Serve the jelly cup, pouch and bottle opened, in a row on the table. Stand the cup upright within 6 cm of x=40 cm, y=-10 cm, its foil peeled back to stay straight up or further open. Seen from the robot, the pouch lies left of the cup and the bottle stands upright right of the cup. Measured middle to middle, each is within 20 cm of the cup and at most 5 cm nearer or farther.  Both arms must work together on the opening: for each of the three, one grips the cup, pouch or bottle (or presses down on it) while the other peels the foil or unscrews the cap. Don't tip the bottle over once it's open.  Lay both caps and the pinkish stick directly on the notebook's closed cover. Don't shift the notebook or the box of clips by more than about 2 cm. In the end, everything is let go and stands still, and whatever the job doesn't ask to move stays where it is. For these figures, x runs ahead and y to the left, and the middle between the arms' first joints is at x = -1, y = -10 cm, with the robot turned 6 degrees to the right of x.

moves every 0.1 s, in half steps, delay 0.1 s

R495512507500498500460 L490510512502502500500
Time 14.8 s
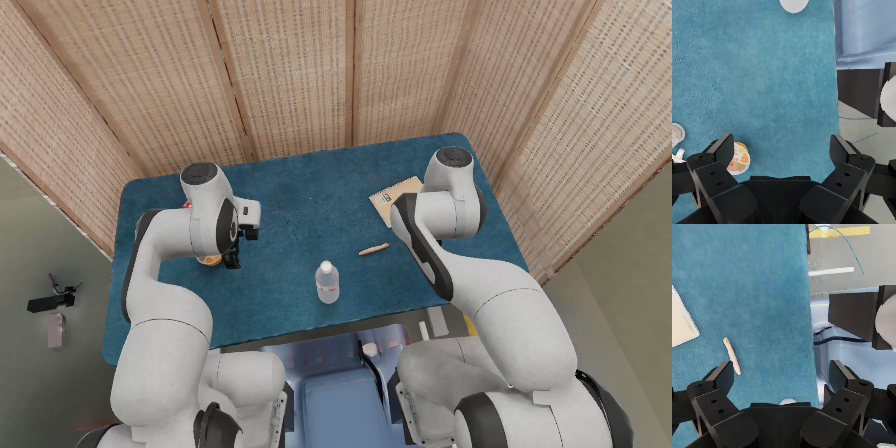C560 R557735372501600497507497400085e566648256 L433734363500600500505500400085e442649245

R490524512500496500460 L479518525502506498500
R479546525500494500464 L464534542504510499500
R471566533502492500474 L449548556504512499500
R464582538500490500484 L439558564504514499500
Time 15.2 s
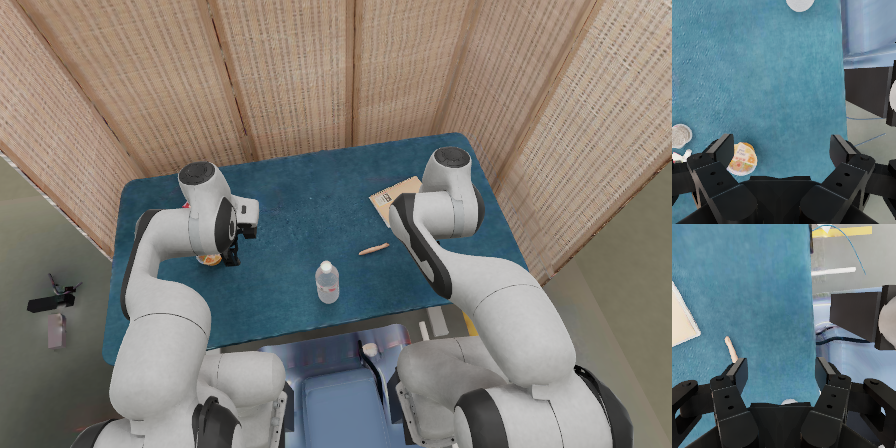C560 R556737373501600498508497400056e566647258 L432735367501600503503503400085e441648248

R472568527500492500494 L450548548502512500500
R470568529500492502500 L448546549502512500500
R469570533500490502500 L447544555504514503500
R465576536502490502500 L439546564504516503500
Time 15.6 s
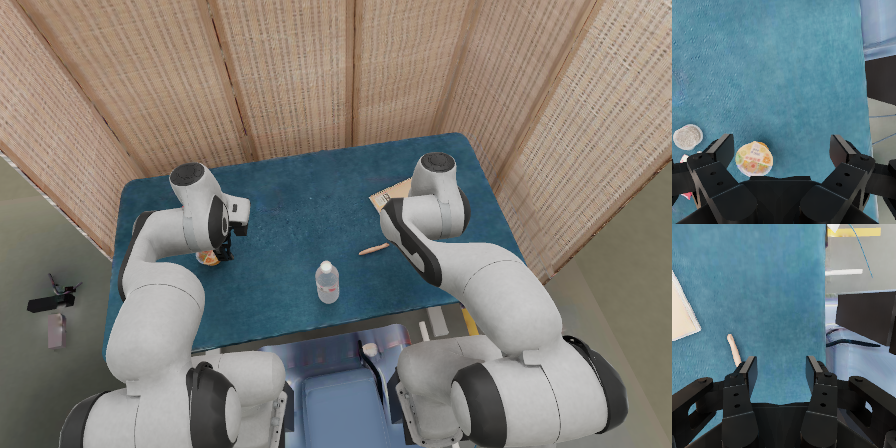C560 R552745377502600498511497401045e565644266 L426742373503600505499505400085e439645256

R468568529500490502500 L447542553502514502500
R468572531500490502500 L445546555502514502500
R465574534499490504500 L442548560504514501500
R462580538501488504500 L438552568504516501500
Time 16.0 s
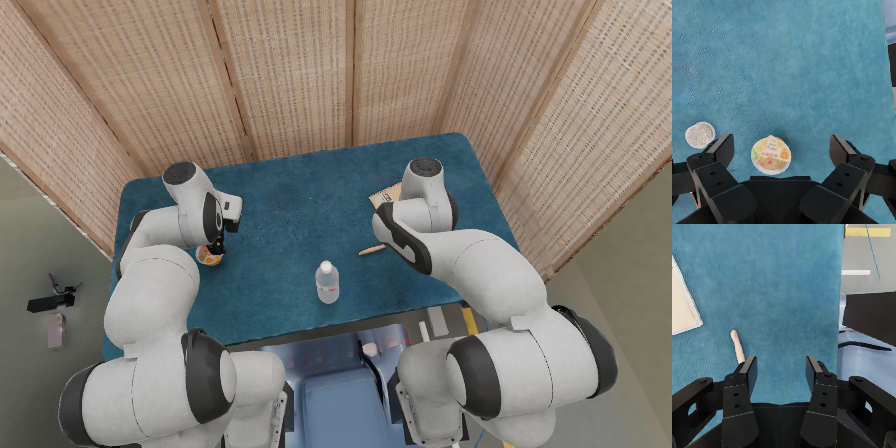C560 R548755382502600498515498401045e564642277 L419748382503600508492509401085e437642267

R467568533499490504500 L449544556502512500500
R467570535499488504500 L452548558502512498500
R464570538499488504500 L455550565505514497500
R461576544499486504500 L452554570507516497500
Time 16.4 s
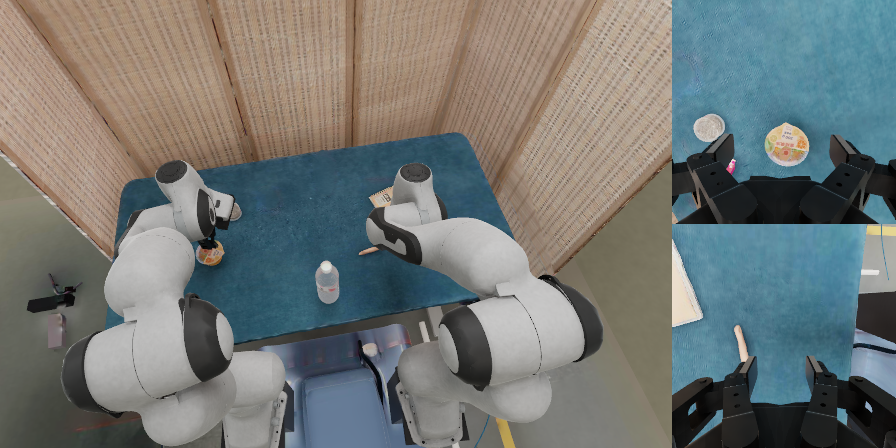C560 R544765386502600499519499402045e562641287 L410754390503599511486511402085e435641279

R466564538500488502500 L460546560505512497500
R466570540500488502500 L458550561505512497500
R466572542500488502500 L457550565505514497500
R463578546500486502500 L452554572507516497500
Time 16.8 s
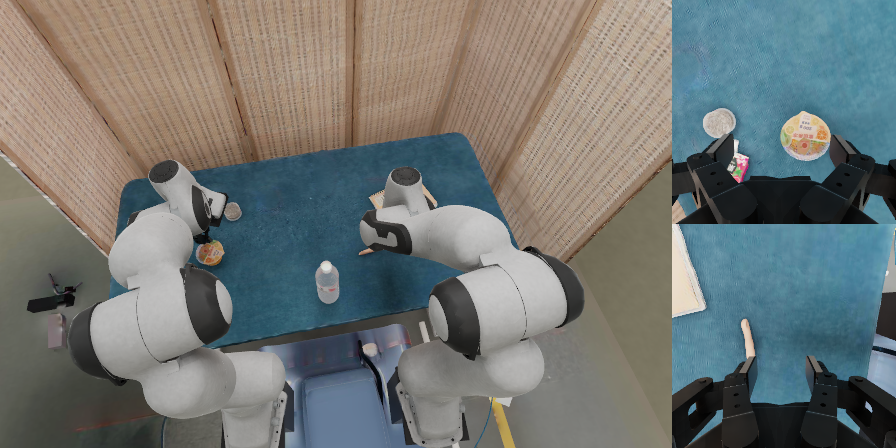C560 R540774391501600499523499403045e560641299 L404760397505599514481514403085e433641290

R470568539500488502500 L458548561504512499500
R470570539500488502500 L456550563504512499500
R472570540500488500500 L453552566504512499500
R470574543502486500500 L448556574507514497500
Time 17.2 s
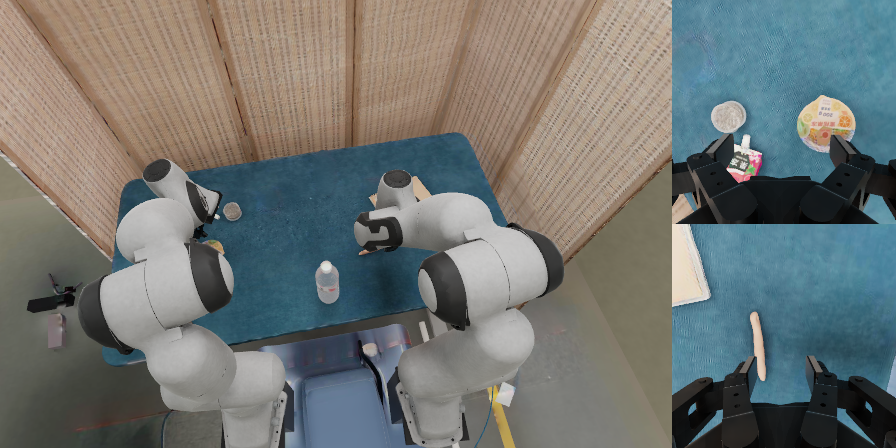C560 R536782396500600499527499404045e558643311 L398766406506598516475517405085e431644302

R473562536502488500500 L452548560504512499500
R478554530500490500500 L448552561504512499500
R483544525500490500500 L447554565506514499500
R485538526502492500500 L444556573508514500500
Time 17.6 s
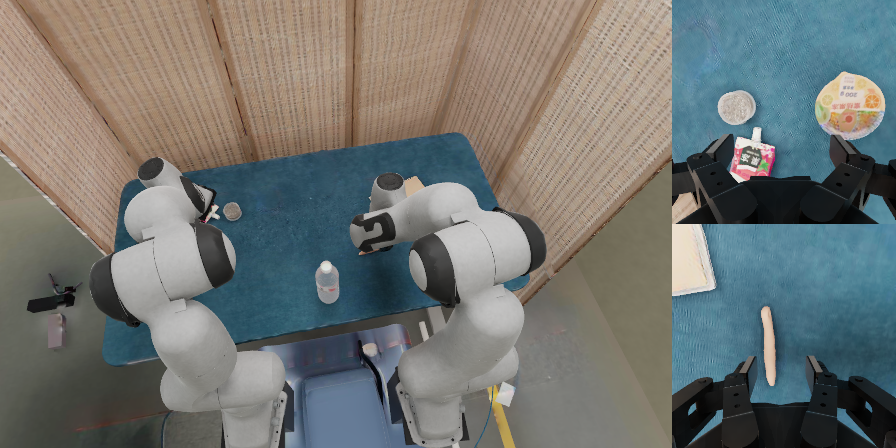C560 R533790399500600499530499405045e556646320 L392772414509598519470520407085e429648313

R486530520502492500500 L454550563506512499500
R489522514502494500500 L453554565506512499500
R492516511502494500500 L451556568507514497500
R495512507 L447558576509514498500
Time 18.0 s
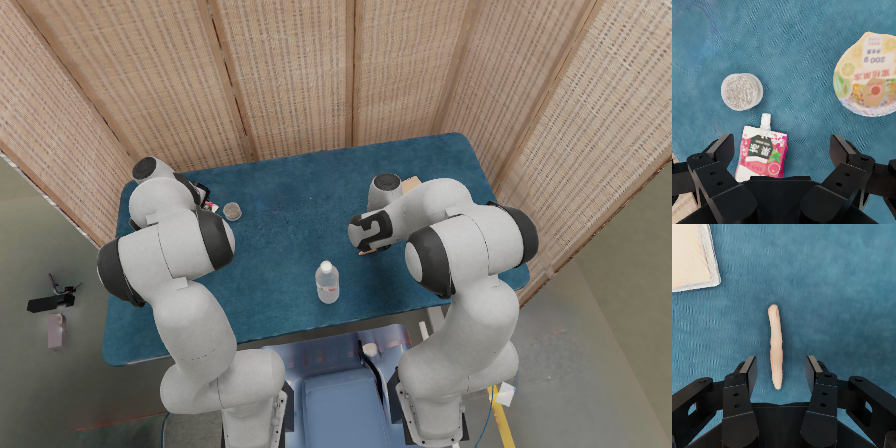C560 R531793401500600499531499405045e555648324 L385778421510597521464523410085e426653323

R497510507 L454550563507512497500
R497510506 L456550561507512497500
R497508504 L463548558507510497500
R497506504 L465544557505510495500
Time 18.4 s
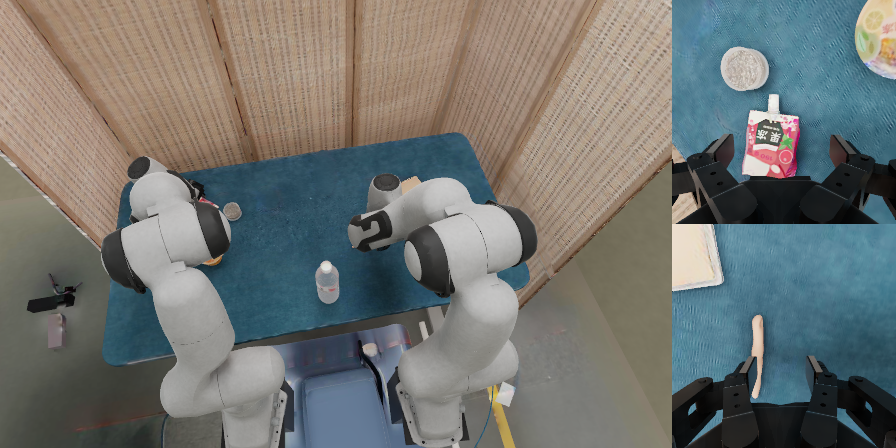C560 R531794402500600500532500405045e555649325 L378784429511597524459526413085e422660331

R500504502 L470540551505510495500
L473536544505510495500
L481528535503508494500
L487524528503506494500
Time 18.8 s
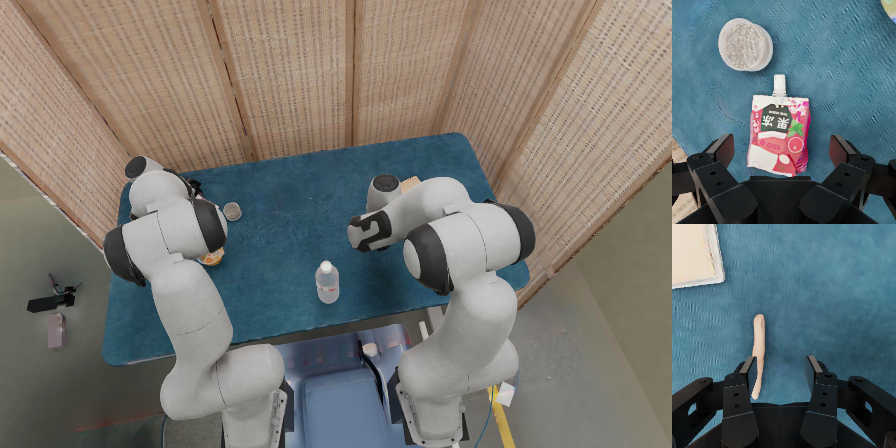C560 R531795402500600500534500406045e554649326 L373789435512596526456528415085e418665336

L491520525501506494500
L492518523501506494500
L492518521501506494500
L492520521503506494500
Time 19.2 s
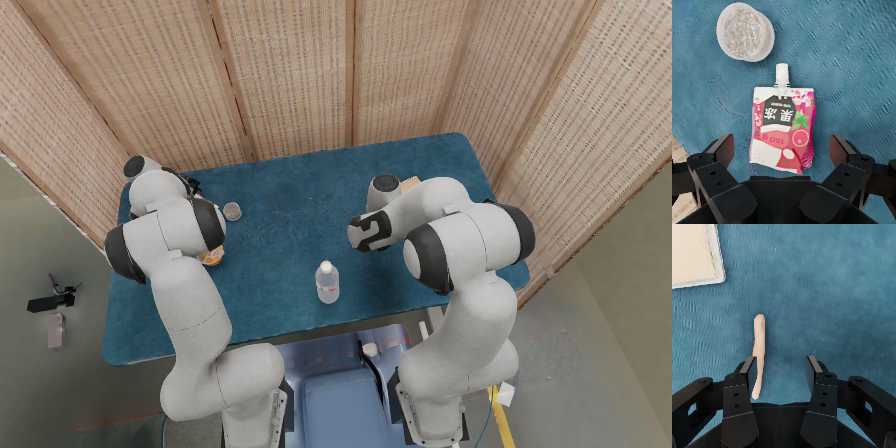C560 R531795402500600500534500406045e554649326 L371790438512596526454529416085e416668339

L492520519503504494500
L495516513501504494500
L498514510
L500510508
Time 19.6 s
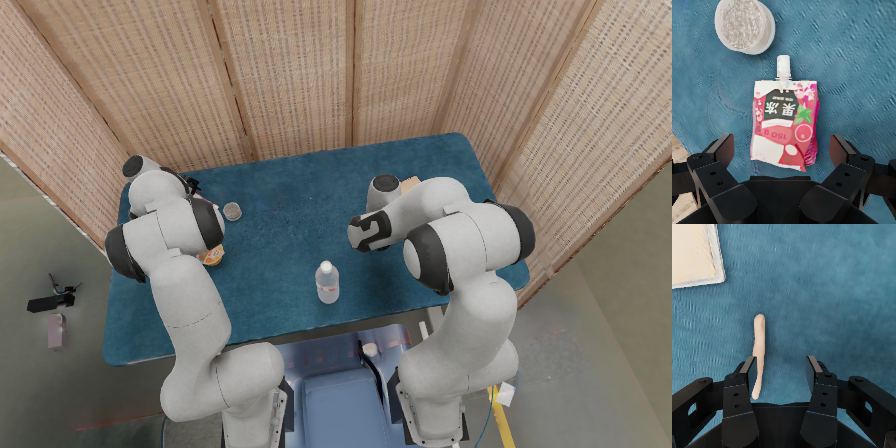C560 R531795402500600500534500406045e554649326 L369792440513596527453529417085e415670340

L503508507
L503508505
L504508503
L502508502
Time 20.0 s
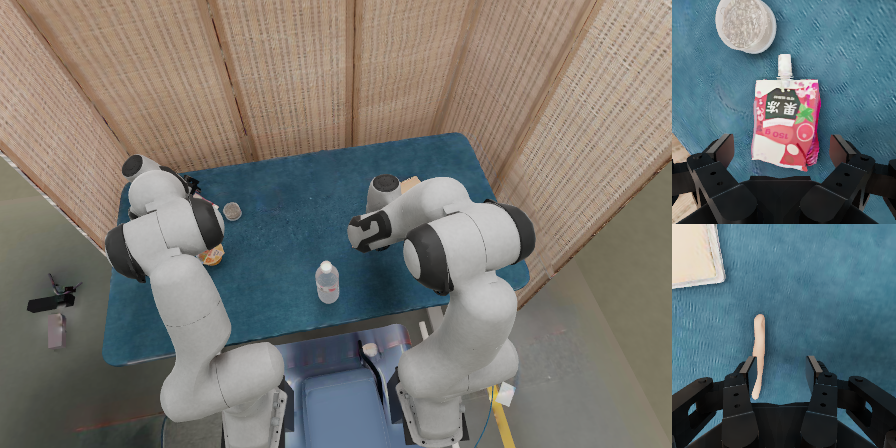C560 R531795402500600500534500406045e554649326 L369792441513595526453530417085e415671340

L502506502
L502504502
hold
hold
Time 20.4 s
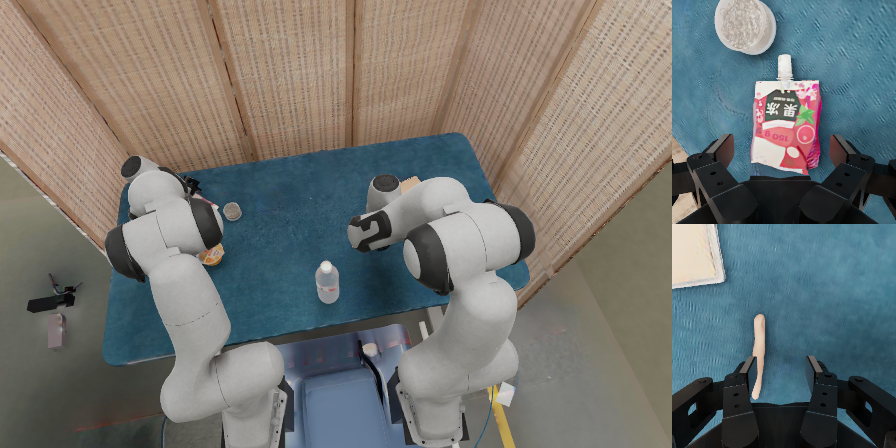C560 R531795402500600500534500406045e554649326 L370793441515595526453531417085e414672341

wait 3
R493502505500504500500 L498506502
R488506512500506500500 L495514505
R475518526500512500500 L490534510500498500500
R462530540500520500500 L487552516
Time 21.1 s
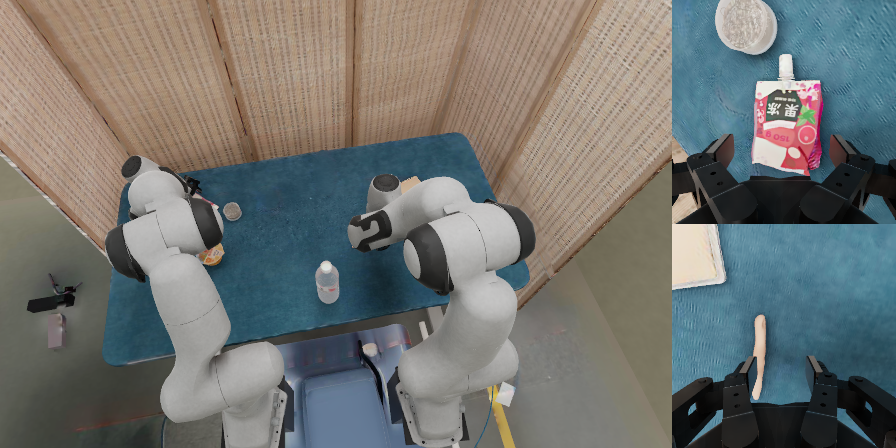C560 R531794403500600500533500406045e554649326 L370794441516595526453531417085e414673342

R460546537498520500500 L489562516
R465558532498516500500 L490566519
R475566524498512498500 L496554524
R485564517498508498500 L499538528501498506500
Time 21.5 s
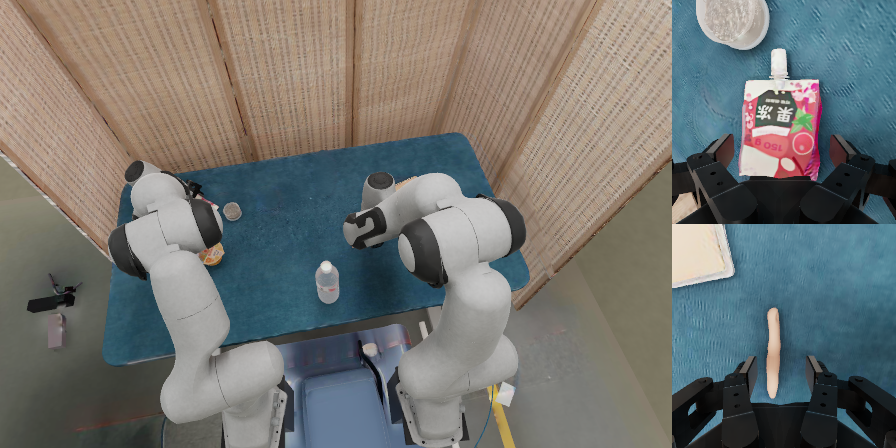C560 R527798407500600500527500404045e553652331 L369802442517595525454530417085e412677344

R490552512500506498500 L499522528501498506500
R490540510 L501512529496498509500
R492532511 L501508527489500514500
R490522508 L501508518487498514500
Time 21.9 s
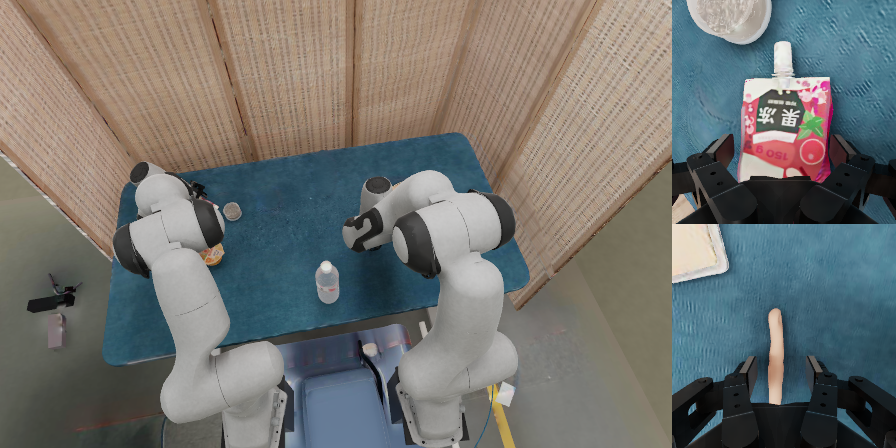C560 R526804407500600500526500403045e551656336 L370806445517595525453530417085e412681347

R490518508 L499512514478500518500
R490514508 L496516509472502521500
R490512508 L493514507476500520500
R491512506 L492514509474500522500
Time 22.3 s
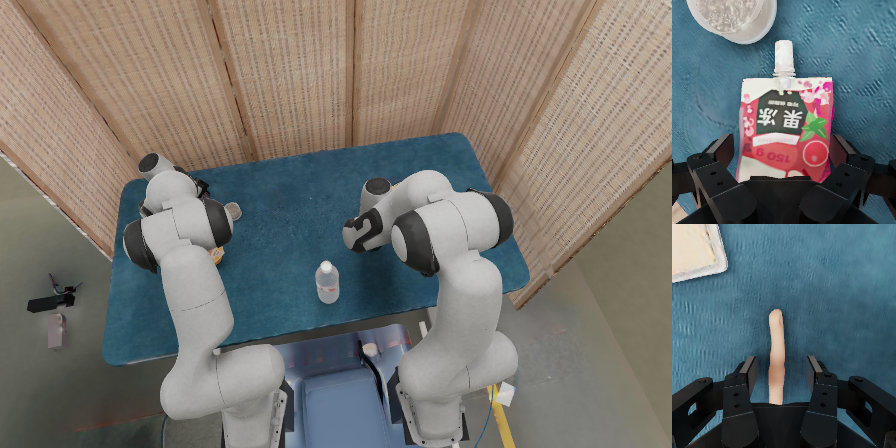C560 R526806408500600500526500403045e551656337 L372807447512598517449521416085e415684350

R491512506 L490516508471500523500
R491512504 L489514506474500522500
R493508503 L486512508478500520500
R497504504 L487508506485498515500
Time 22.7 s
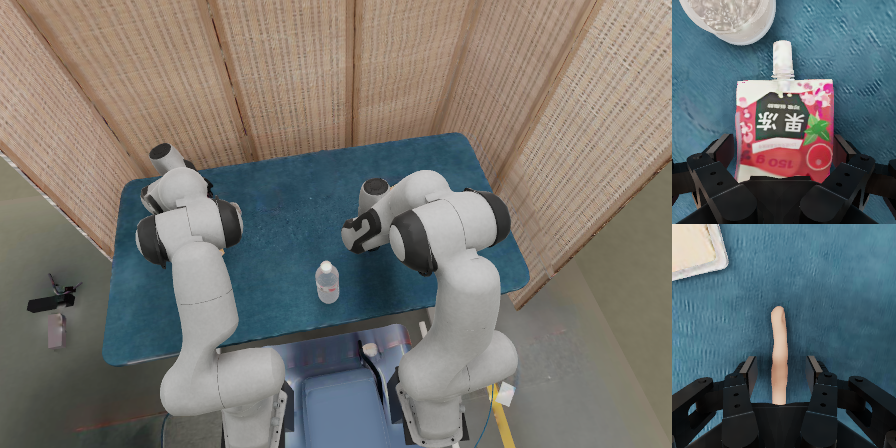C560 R525807408500600500524500403045e550657338 L373808448506600505447508416085e419688353

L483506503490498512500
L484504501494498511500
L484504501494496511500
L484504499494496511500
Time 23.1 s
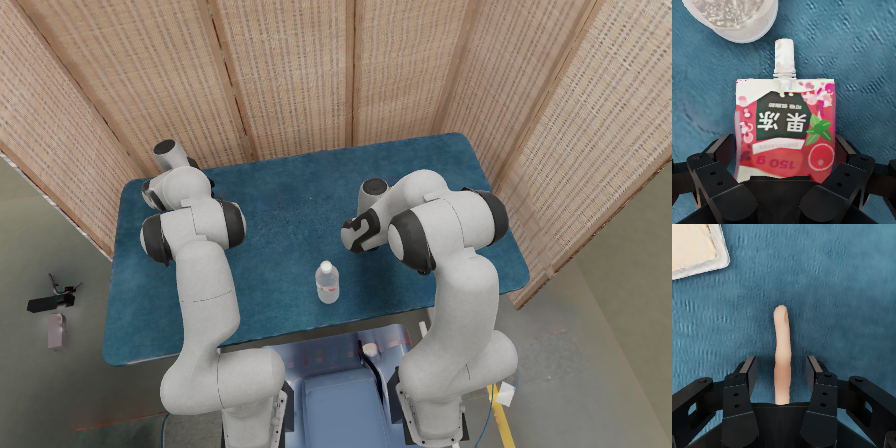C560 R525807409501600500524500403045e550658338 L372809448504600502446504416085e420691355

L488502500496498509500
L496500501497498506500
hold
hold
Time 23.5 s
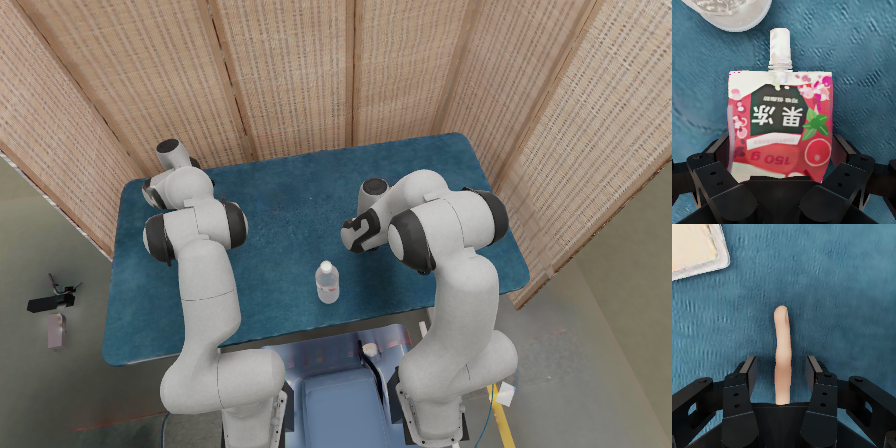C560 R525807409501600500524500403045e550658338 L371810448500600500447500415085e420692355

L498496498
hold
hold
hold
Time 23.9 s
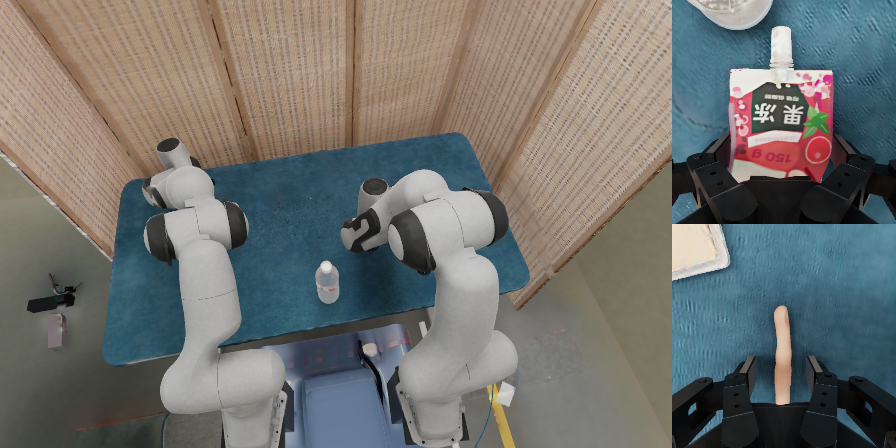C560 R525807409501600500524500403045e550658338 L370809448500600499447499415085e421692355

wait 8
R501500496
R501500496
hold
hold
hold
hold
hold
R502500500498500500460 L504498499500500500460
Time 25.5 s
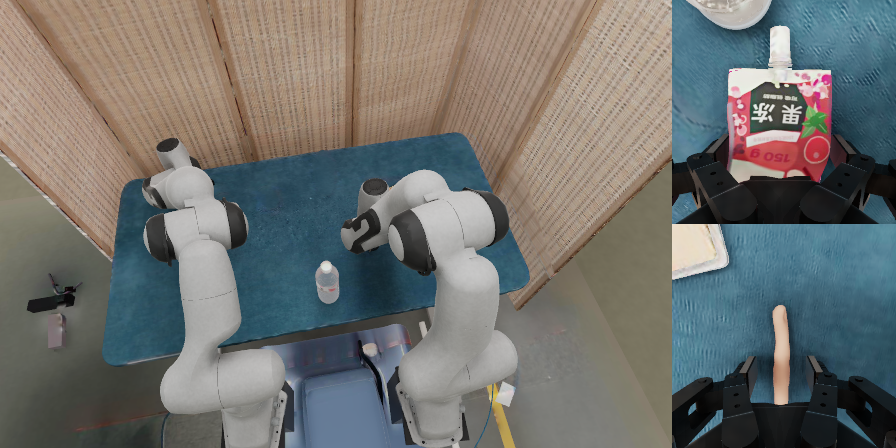C560 R525807408501600500524500403045e550657338 L370810448500600499447499415085e421692355

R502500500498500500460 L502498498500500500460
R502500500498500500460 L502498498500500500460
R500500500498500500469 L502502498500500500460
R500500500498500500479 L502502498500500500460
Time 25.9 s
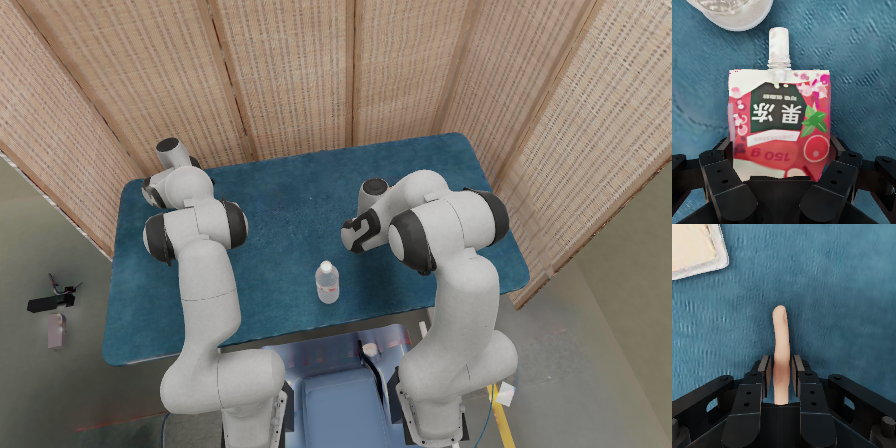C560 R525807408501600500524500403017e550657338 L370809448500600499447499415072e421692355

R500500500498500500487 L502502498500500500460
R500488500500500500487 L502490498500500500460
R500478502500500500487 L500478500
R504456511 L505450497
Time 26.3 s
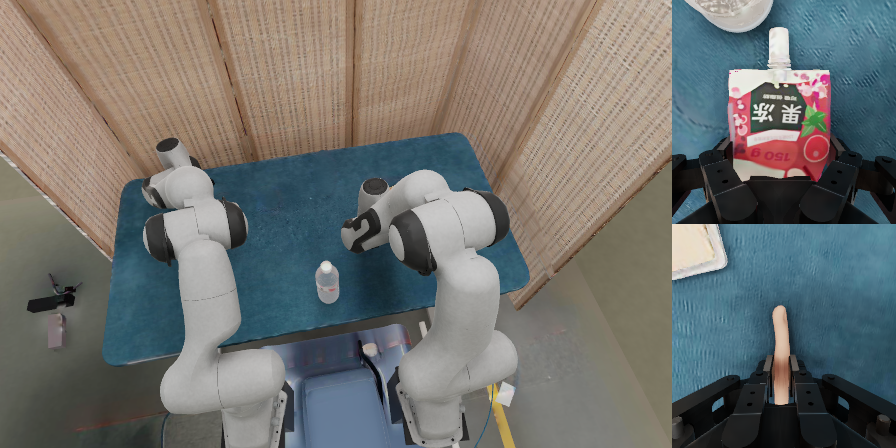C560 R525807408501600500524500403013e550657338 L371809448500600499447499415072e421692355

R511436518 L507422495500498498490
R527440542 L528416479500494492490
R540452560 L547422464496488487490
R541472565 L555440457497486485490
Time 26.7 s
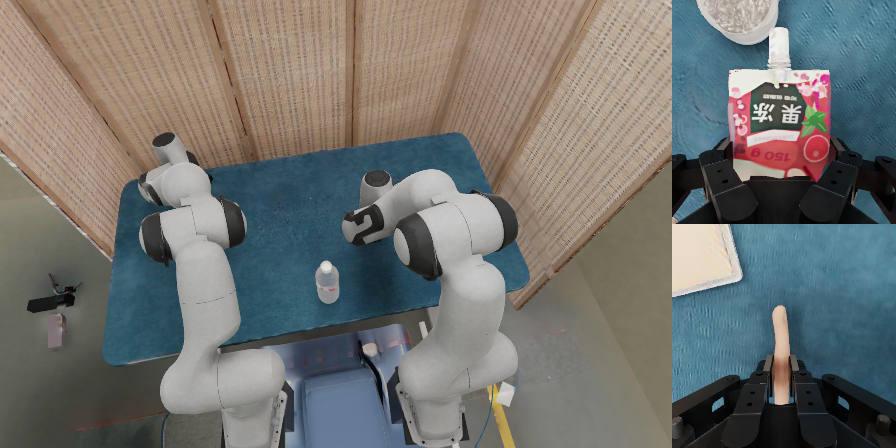C560 R527800410501600500523499403013e551654334 L372803448502600500448501415072e421687353

R546490572 L566458449495482483490
R545500576 L575470445496478479490
R545508584 L584474442496474477490
R530514569 L565478457499478482490
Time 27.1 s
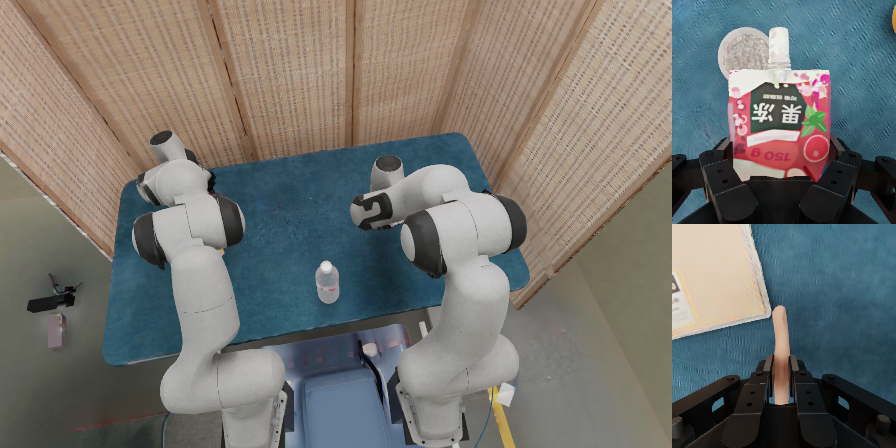C560 R536794420502600501523500403013e555654335 L382796440511599497454502411072e423677348

R531518573 L565476457499478482490
R533518575 L567472456500476480490
R539516587 L574470451498474477490
R531516573 L558472462499478482490
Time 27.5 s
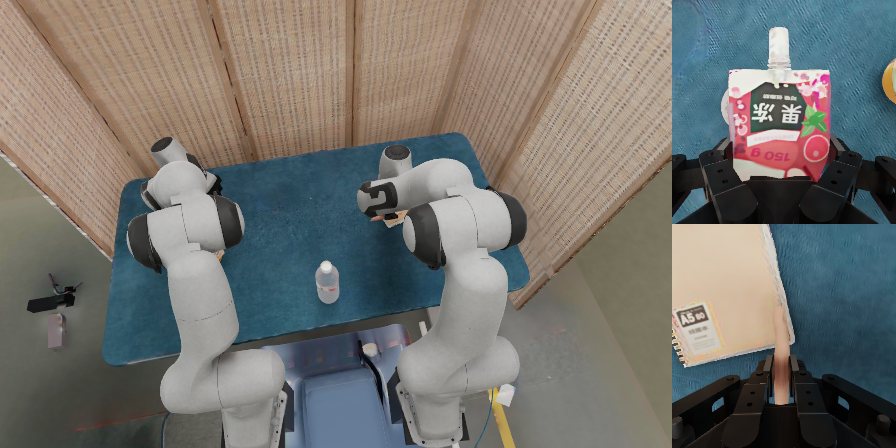C560 R542794429502600500524500403013e557657339 L392794433521598496462504408072e424671344

R533516575 L560470460499478482490
R534516578 L565470459498476479490
R541516587 L574470453498474477490
R531516573 L556472464499478482490
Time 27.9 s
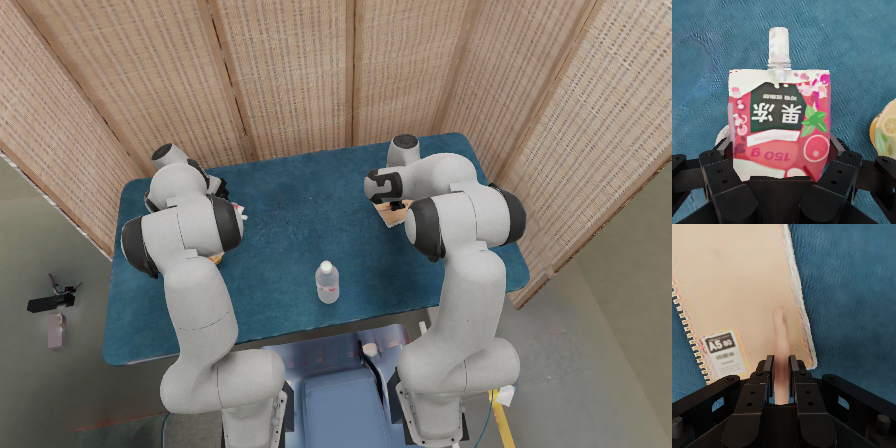C560 R549793438502600500523500403013e559661344 L402792426530595496470505405072e425665339

R533518575 L558472462499476482490
R534518580 L560470460498474479490
R539518587 L569468456498472477490
R529518575 L553472467499478482490
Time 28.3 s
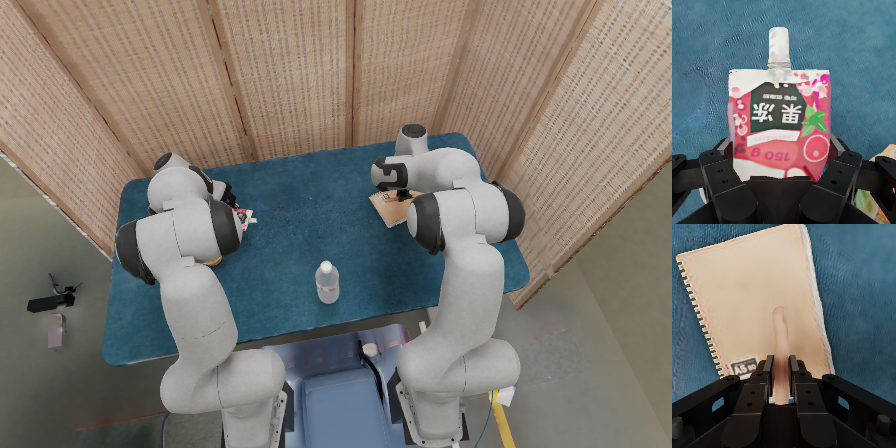C560 R555792447502600500523500403013e561665349 L411790419539592497479506402072e427660334

R524526566 L553470465499476482490
R518534558 L558468464498474479490
R516540556 L567466460499472475490
R510536547 L550470471499476482490
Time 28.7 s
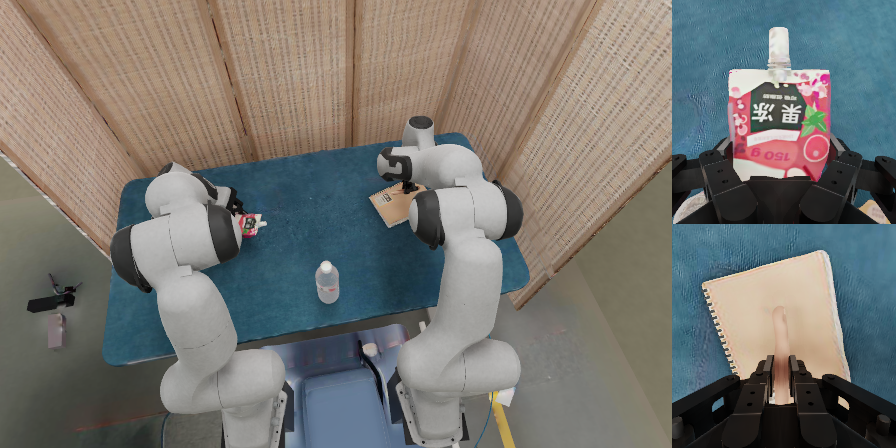C560 R561793455502600500523500403013e563670353 L421788412548588498487505401072e428656328

R504544535 L551468469499476482490
R499550526 L555466468498474479490
R496556522 L564464461498472477490
R494548519 L548468472499476482490
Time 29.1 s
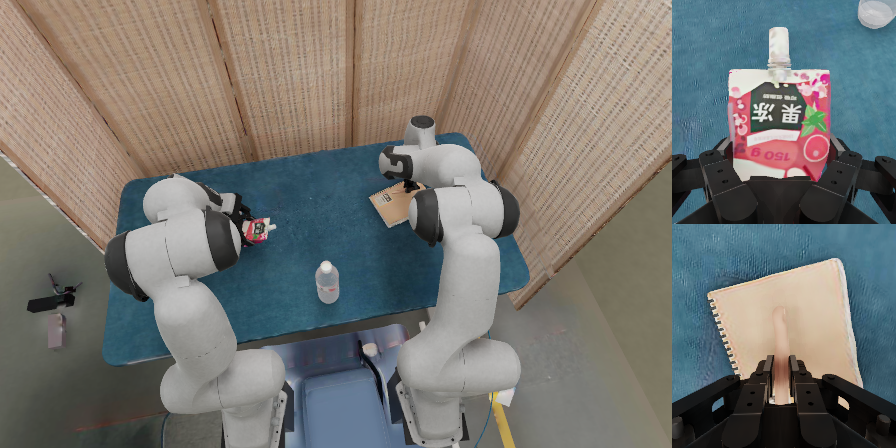C560 R562797458502600499523499403013e564674356 L431785405556583501496504400072e429653323

R494540519 L546468474499476482490
R494532519 L541470479499476484490
R494528521 L538470483499478484490
R494526521 L535472486499480486490
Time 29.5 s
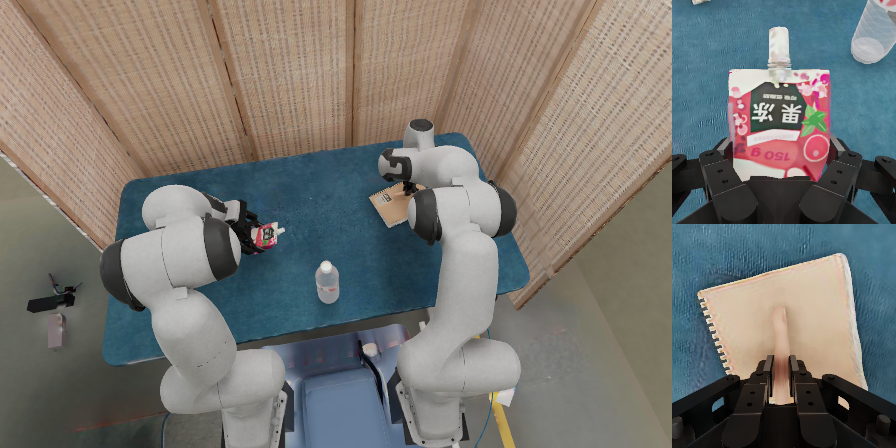C560 R562801458502600498523497403013e564676358 L439783398563578504504502400072e430650318

R494526521 L528472493501482486490
R494524519 L520474500500482488490
R494522519 L513476505502484490490
R494520519 L511478508501486492490
